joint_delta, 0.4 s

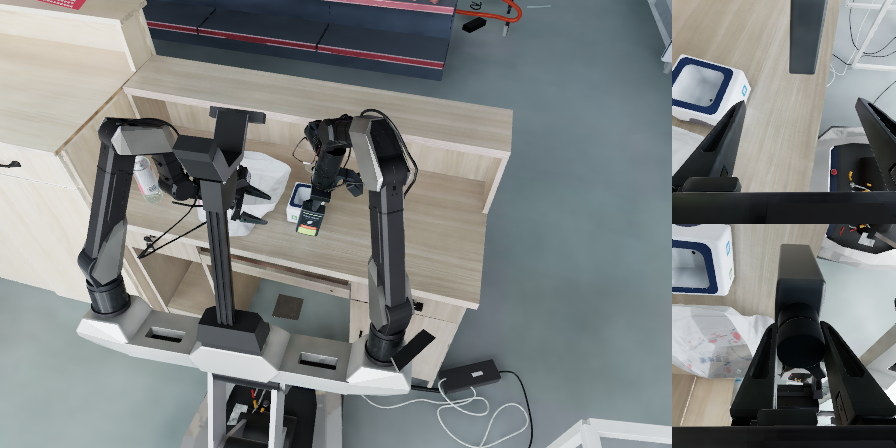R joints 38 107 -87 49 0 119, 288 -113 217, -2 25 -97, -99 -12 -1, 30. L joints -33 111 -33 -50 -37 34, 279 32 172, 14 -89 -44, -99 -16 1, 84. Camera -519 -312 1112, 63 11 -77, 18 -98 0

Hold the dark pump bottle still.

R495506504513501498470 L473538451509501506499
